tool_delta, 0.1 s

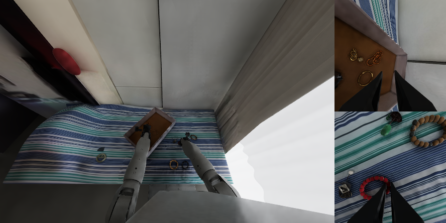R 184 1037 343, 10 96 26, 93 0 -38, 11. L -200 882 466, -15 58 80, 24 -76 60, 29. Base. Camera 1052, 0 81 59, 100 0 0

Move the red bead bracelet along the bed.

R507499490499500500493 L500500500500500500501
